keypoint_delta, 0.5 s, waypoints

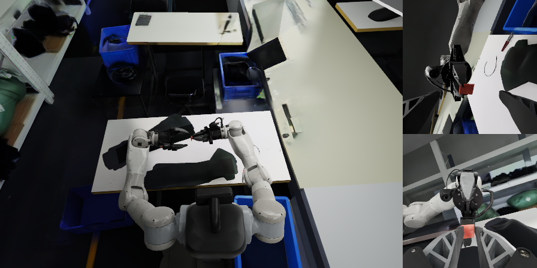R -66 1019 647, -98 -4 -21, -21 31 93, 16. L -107 1014 641, 95 28 12, -22 90 -37, 82. Camera 1271, -2 83 55, 100 2 0

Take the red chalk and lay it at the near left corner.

R498500500499500504501498496 L503499501500496501498505498
